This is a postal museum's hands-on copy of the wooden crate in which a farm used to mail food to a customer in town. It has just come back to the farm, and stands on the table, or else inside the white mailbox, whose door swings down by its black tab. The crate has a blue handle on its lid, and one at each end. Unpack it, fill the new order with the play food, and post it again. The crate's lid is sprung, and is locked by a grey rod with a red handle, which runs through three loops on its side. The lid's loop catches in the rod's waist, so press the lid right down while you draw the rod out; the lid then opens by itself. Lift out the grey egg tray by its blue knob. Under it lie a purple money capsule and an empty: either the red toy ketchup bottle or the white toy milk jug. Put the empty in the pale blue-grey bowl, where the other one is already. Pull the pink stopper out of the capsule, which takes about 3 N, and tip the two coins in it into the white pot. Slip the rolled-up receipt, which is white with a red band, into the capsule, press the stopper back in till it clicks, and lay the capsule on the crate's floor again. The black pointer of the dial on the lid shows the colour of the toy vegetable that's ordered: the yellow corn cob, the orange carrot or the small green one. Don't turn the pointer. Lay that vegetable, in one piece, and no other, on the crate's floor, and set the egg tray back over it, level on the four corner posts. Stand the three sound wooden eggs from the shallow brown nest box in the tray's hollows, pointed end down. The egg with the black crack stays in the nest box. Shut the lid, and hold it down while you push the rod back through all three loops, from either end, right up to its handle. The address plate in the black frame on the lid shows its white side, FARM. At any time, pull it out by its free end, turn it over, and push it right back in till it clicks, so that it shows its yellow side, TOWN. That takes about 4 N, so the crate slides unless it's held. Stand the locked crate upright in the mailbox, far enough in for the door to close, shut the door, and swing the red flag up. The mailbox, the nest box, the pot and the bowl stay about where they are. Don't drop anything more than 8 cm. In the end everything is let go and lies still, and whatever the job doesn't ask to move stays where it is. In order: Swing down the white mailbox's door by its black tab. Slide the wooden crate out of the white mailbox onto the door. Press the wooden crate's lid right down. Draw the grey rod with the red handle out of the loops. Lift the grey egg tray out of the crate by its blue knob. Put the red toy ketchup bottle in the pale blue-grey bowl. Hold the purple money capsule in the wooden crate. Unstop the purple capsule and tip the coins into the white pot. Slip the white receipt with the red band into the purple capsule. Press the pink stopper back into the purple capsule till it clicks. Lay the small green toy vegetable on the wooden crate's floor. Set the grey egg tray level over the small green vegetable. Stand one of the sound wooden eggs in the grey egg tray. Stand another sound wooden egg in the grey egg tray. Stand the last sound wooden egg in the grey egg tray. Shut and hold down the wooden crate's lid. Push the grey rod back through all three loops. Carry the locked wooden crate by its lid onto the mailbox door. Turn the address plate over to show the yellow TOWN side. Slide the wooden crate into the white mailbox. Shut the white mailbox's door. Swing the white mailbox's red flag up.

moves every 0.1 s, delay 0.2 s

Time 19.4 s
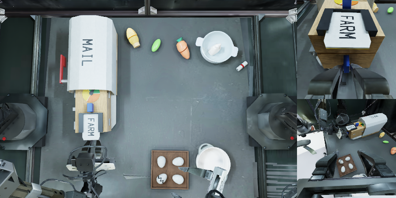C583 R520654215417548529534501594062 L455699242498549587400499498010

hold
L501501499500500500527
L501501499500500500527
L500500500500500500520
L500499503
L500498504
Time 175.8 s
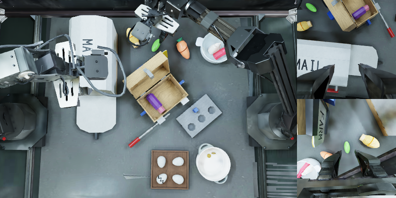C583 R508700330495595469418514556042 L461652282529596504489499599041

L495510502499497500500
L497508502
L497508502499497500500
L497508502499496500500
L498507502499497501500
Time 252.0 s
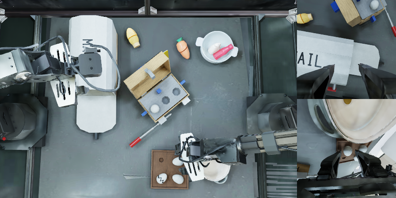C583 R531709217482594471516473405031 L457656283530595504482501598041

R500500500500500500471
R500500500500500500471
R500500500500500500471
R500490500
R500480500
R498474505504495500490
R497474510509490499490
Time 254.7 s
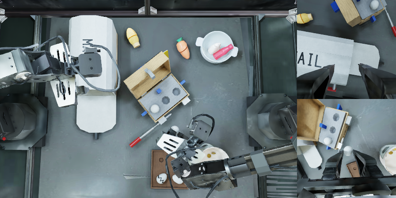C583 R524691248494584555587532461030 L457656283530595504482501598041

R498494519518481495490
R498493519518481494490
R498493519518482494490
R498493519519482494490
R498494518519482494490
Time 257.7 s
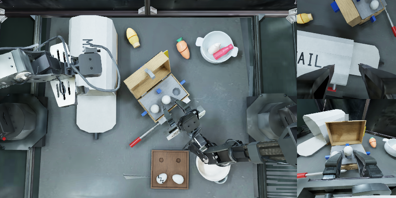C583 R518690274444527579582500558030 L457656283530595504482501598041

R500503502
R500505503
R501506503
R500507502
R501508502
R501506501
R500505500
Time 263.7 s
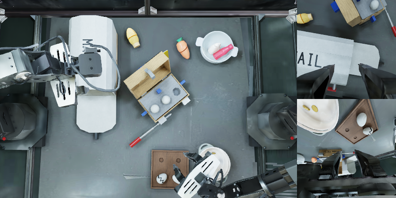C583 R529689221470593523430495429041 L457656283530595504482501598041

R499500470485484493500
R499499470485484494500
R499502472486485496500
R499504474487486497500
R498503479490490498500
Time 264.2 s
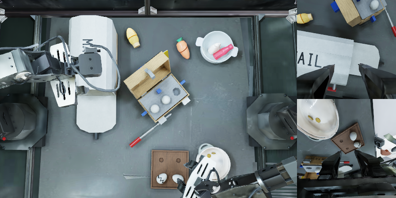C583 R531691210481598499451490414041 L457656283530595504482501598041

R498505485493494499500
R497506490495497500500
R497507493496498500500
R497508495496498500500
R499508496497498500500
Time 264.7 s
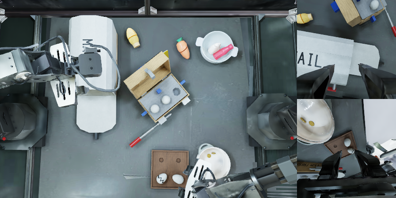C583 R532694204485598487462482409041 L457656283530595504482501598041

R498508497
R499508498
R498506498
R499503498
R498502498
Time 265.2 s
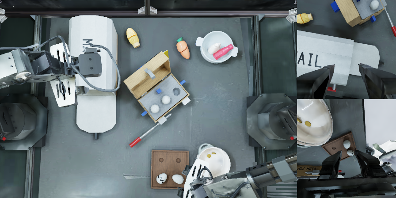C583 R532697203486598485463481409041 L457656283530595504482501598041

R498501498
R499500498
R498499498
R498499498
R498499498
R498499498
R498499498
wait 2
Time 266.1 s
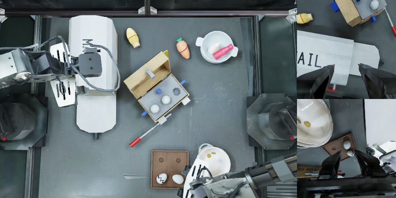C583 R532698203486598485463480409041 L457656283530595504482501598041

hold
hold
R499507499
R499514498
R500519498
R501519498
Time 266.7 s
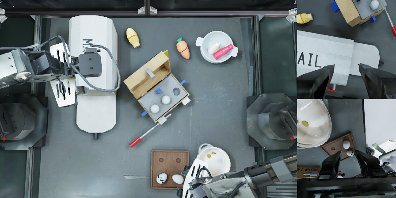C583 R531699203485598484463479409041 L457656283530595504482501598041

R502514498
R503513498
R503512499
R503511498
R503511498
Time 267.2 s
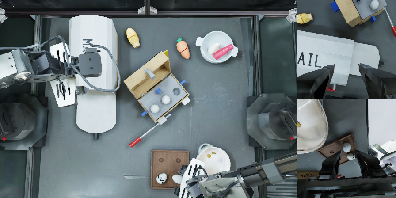C583 R530705202485597484463479409041 L457656283530595504482501598041

R503508498
R504508498
R504509498
R504507498
R505504498
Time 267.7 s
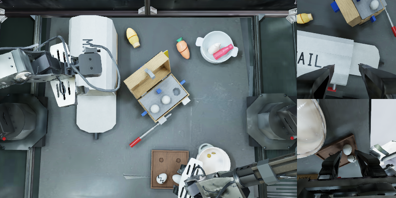C583 R529708202485597484463479410041 L457656283530595504482501598041

R504502498
R505502498
R505501498
R505501498
R505501498
R504501498
R504501498
R503501498
R503501498
R503501498
R503501498
R503501498
R503501499
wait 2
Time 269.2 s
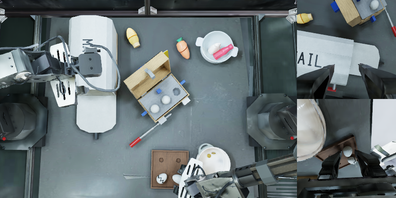C583 R530710201485598484463479409041 L457656283530595504482501598041

hold
hold
R500499500500500500460
R500500500500500500460
R500499500500500500471
R500500500500500500471
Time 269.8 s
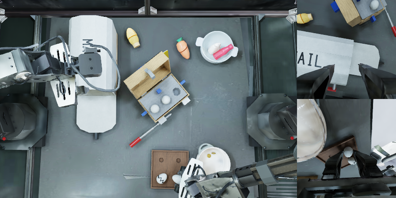C583 R530710201485598484463480409030 L457656283530595504482501598041

R500499500500500500471
R500487500
R500474500499501500490
R498460507494505499490
R494452513489510499490
R492453523485515497490
R492457527483517496490
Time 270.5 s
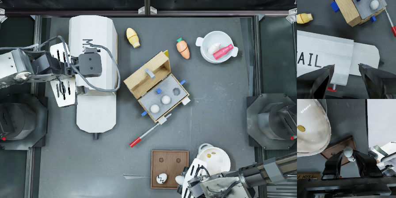C583 R532703202488597482461478410030 L457656283530595504482501598041

R495464528483517495490
R497471528483517495490
R498477528482517494490
R497481528482517494490
R497485527482517494490
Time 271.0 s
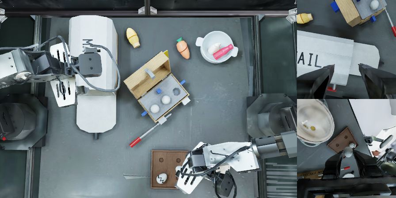C583 R530687214487592462441462429030 L457656283530595504482501598041

R497488527482517494490
R498491526482517494490
R498492527482517494490
R498494527482517495490
R498496527482517494490
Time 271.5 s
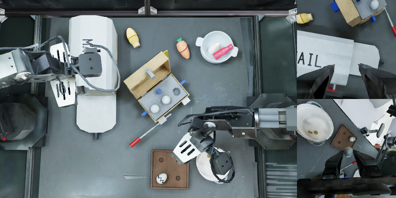C583 R529682226484580443424453456030 L457656283530595504482501598041

R498497527482517494490
R498498527482517493490
R498498527482517493490
R498498528481517494490
R498499528481517494490
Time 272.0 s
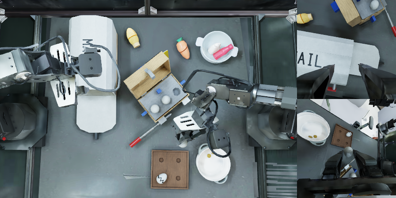C583 R529681239473564428412453491030 L457656283530595504482501598041

R498498528482517494490
R497498528482516494490
R498498528481516494490
R498498529481517494490
R498498530481517494490
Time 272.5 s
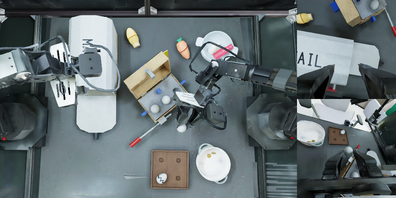C583 R528681250460548422410461522030 L457656283530595504482501598041

R498498530481517494490
R498499531481517494490
R498499534481517494490
R499500536481516494490
R499501536483515494490
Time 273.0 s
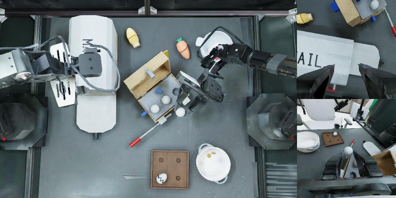C583 R527681262446533422416476548030 L457656283530595504482501598041

R497501536485514496490
R496502534488512497490
R497503529490510498490
R498502522493507499490
R498505514496504500490
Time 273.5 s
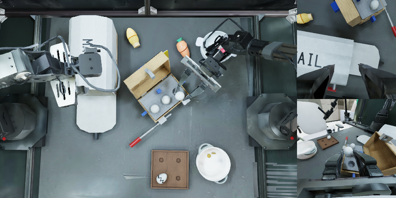C583 R527683276433521429427497568030 L457656283530595504482501598041

R498506509497502501490
R498507507
R499506507
R499505507
R499502507
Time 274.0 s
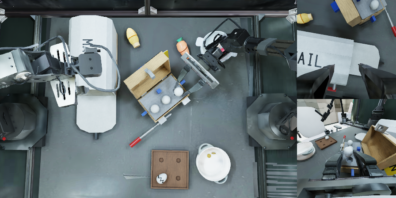C583 R527687278432519430428501570030 L457656283530595504482501598041

R499503507
R499504507
R499503507
R498500506
R498498507
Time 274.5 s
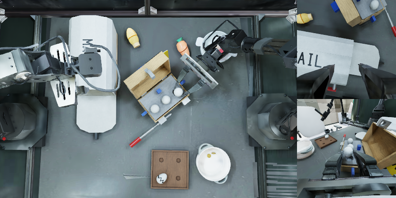C583 R527690279432518429428501570030 L457656283530595504482501598041

R499498506
R499498506
R499498506
R499497506
R499497506
R499498505
R499498504
R499498504
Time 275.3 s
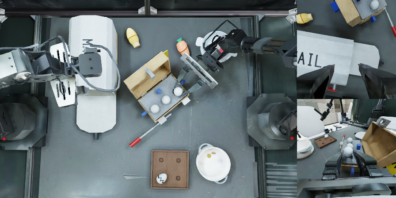C583 R527690279431518430429501570030 L457656283530595504482501598041

R499498504
R499498504
R499498504
R499498504
R499498504
R500498503
R500498502
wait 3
R499503500
R498506499
R498507499
R499508499
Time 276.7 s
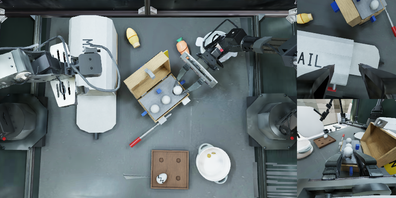C583 R526690280430518430429500571030 L457656283530595504482501598041

R499509499
R499507499
R499506499
R500506499
R500504499
